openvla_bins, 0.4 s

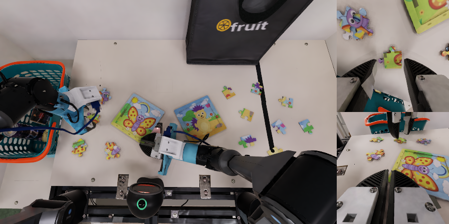R -83 106 549, -90 -9 43, 23 -94 27, 4. L -290 18 572, 3 26 97, 50 83 -24, 53. Camera 585, -1 -28 -96

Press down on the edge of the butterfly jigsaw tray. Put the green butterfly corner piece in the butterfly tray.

128 128 128 128 128 128 10 128 128 128 128 128 128 142
